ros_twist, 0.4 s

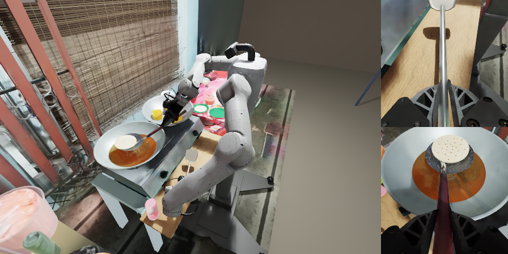R 352 262 486, 42 47 -77, 72 -69 -3, 20. L 126 451 268, 15 -65 -74, -97 -25 2, 12. Camera -119 907 1103, 33 -71 -62, -91 -42 0

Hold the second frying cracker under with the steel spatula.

right_twist: {linear: {x: 0.000, y: 0.000, z: 0.000}, angular: {x: 0.00, y: 0.00, z: 0.00}}
right_gripper: {position: 0.000}
left_twist: {linear: {x: 0.014, y: -0.015, z: -0.037}, angular: {x: 0.01, y: -0.01, z: -0.10}}
left_gripper: {position: 0.000}
